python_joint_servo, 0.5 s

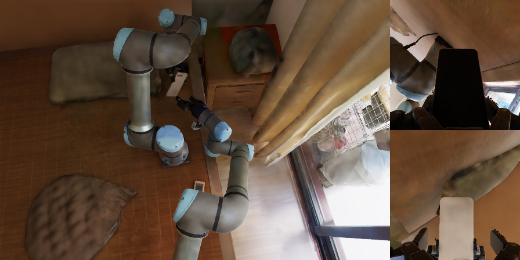R joints 153 -28 64 -188 -41 18, 104 586 150, -43 85 -31, -77 -16 62, 87. L joints 155 -62 95 -53 -110 132, 100 673 164, -5 -94 -33, 76 18 -62, 72. Camera 29 -19 1284, 8 35 -93, 98 -22 0
right.servo_j([2.670, -0.487, 1.123, -3.282, -0.711, 0.320])
right.gripper.move(0.087)
left.servo_j([2.714, -1.085, 1.654, -0.930, -1.926, 2.304])
left.gripper.move(0.072)

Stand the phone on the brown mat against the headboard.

right.servo_j([2.631, -0.558, 1.239, -3.305, -0.678, 0.290])
left.servo_j([2.884, -1.129, 1.601, -1.231, -2.083, 1.758])
left.gripper.move(0.032)
